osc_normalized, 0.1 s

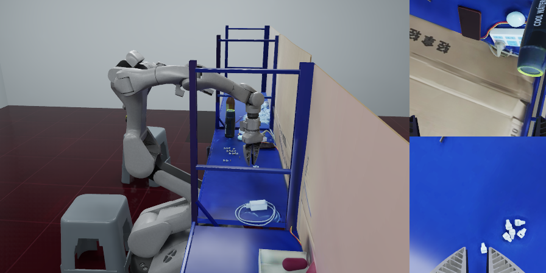R 592 -72 48, 1 -1 -100, 86 51 0, 20. L 350 341 305, 92 1 -38, -14 94 -32, 119. Camera 550 -1761 798, -11 93 -34, 99 11 0

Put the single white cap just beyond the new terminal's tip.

[0.016, -0.014, -0.002, 0.002, 0.000, 0.074, 0.63, 0.000, 0.000, 0.000, 0.000, 0.000, 0.000, -0.99]
